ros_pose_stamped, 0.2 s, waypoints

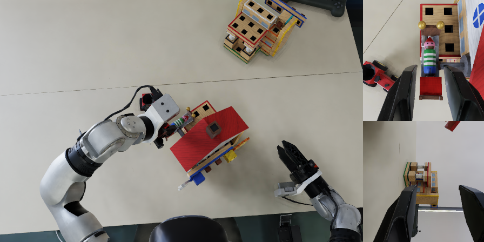R 255 -258 116, 86 51 -2, 2 1 100, 44. L 323 19 169, 33 -55 -77, -86 -51 0, 28. Camera 69 12 950, 31 -2 -95, -8 -100 0
right_pose: {position: {x: 0.2551, y: -0.2575, z: 0.1157}, orientation: {x: 0.355, y: 0.619, z: 0.608, w: 0.348}}
right_gripper: {position: 0.0440}
left_pose: {position: {x: 0.3233, y: 0.0185, z: 0.1694}, orientation: {x: 0.817, y: -0.464, z: 0.297, w: 0.169}}
left_gripper: {position: 0.0280}

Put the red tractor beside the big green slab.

right_pose: {position: {x: 0.2553, y: -0.2577, z: 0.1156}, orientation: {x: 0.355, y: 0.619, z: 0.608, w: 0.348}}
left_pose: {position: {x: 0.3213, y: 0.0475, z: 0.1695}, orientation: {x: 0.817, y: -0.464, z: 0.296, w: 0.170}}
left_gripper: {position: 0.0290}
